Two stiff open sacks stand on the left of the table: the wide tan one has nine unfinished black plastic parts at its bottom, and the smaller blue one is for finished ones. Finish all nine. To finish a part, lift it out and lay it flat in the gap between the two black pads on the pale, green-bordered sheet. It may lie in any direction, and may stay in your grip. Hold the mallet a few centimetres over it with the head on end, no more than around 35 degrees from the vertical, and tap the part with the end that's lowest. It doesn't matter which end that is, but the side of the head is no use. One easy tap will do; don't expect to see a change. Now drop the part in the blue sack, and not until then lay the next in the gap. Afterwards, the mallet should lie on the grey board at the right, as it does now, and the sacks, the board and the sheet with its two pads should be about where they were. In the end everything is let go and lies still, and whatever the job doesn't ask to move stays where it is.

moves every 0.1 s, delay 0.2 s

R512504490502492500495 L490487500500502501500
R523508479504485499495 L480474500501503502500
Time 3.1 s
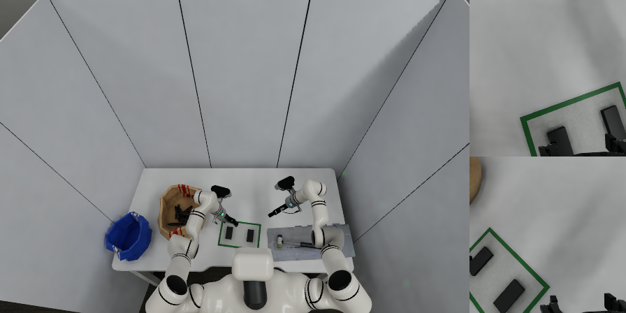C557 R535842383459591506577531556062e570761326 L481848373528596502589475461063e442767321

R537513468504479499489 L466459502502505504500
R543514462505474499491 L458452500502506505500
R548515460505474498487 L448454500503507506500
R547515460506474499490 L442460497502507507500
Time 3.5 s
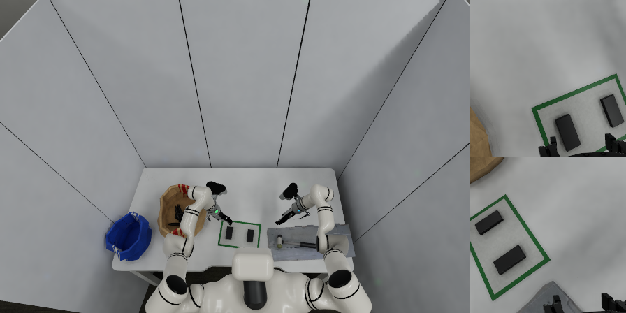C557 R548846371460591499554524581051e576766320 L470833372523597501587480454063e436765322

R548515460506474499487 L436471493502507507500e460486498
R549515460506474498491 L433480492503507507500e457487492
R529509476503486499495 L428492489502507507500
R510503492 L428499488502507507500
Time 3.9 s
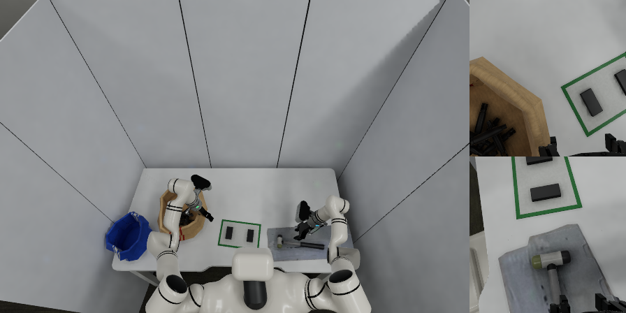C557 R564852356463593493520515597037e583770312 L449821371516599502582488444063e424761323

L429503485502506507500
L430505486502506507500
L458503492501503504500
L486500497
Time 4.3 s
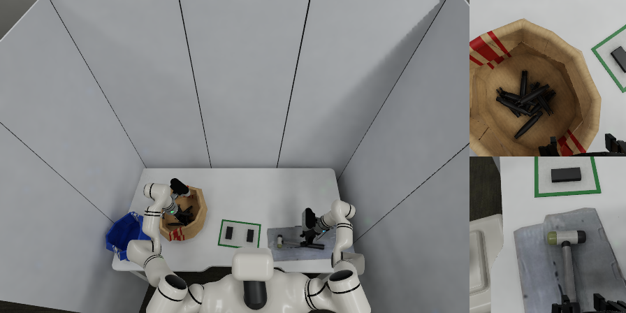C557 R568853351464593492514514598035e587771309 L417822367506600505574499433063e409758316

hold
hold
hold
R495510499 L500502503502492500500
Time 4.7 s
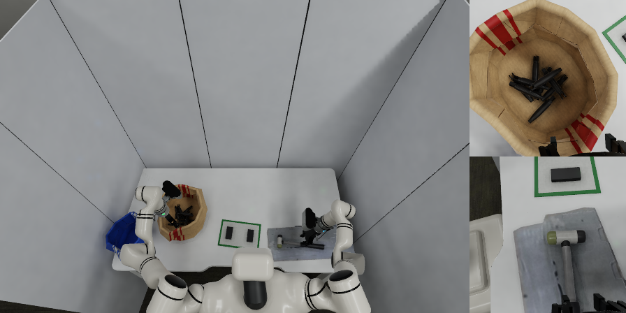C557 R568853352464593492514514598035e586771309 L413822366504600505574500433063e406758314

R490521498 L501505505503484500500
R487525496499501500495 L502510506503476499491
R487524496499501500495 L502512508504471499491
R489519497500500500492 L502512508504470499489
R491514497500499500495 L503512507504470499494
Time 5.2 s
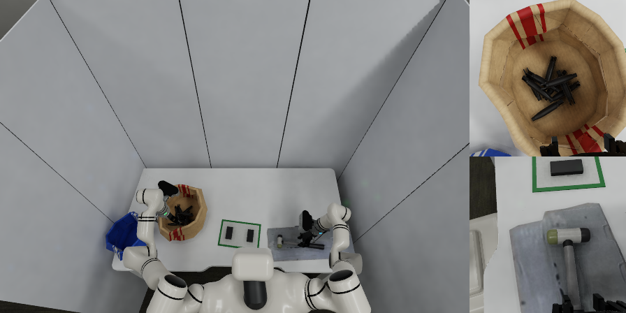C557 R566861351464593492515514598032e584772309 L413824368503599510591502458057e408761312

R494509498500499500487 L503513507504469500492
R496505499499500500489 L504513506504469499494
R498502499499500500477 L504513506505470499492
R499501500500500500482 L502514506505470499495
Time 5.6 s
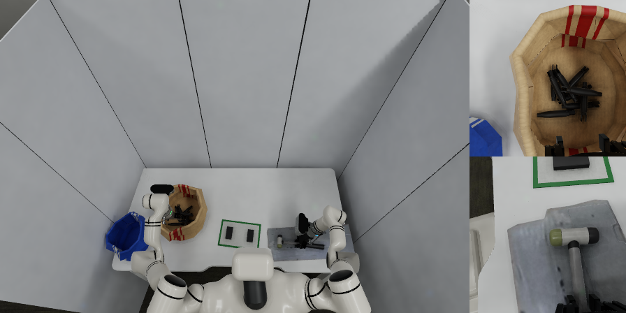C557 R563866350464593492515515598017e582772309 L414829372496598517599502511045e414768310

R499500501500500500487 L503515506504470499493
R499500501500500500487 L503515506504469499495
R499500500501500500488e505499499 L504516506504470499493e509504499
Re506500498 L504517505504470499500e505502500
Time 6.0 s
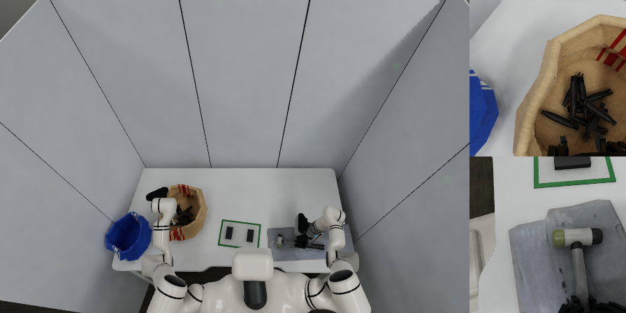C557 R563867350464593491514515598013e583772310 L413834375488597521583498556036e421772308

L499517504504470500495
L498519504504470500500
L503521504504470499500
L502523503503470499500e504496509
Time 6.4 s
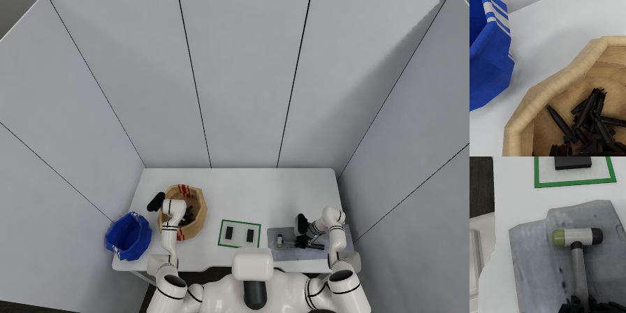C557 R563867350464593492514514598013e584772309 L413841377480596520553493585031e425774309

L500524502504470500500
L495524502504470500500
L498514501502484500500
L500503502
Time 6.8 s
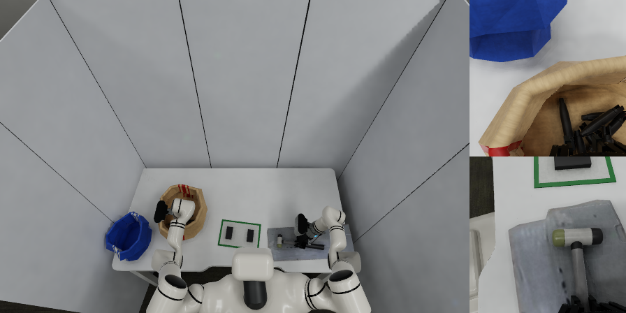C557 R563867350464593492514514598013e584772309 L413851377474595515507487599030e429773311

L500499502
hold
hold
hold
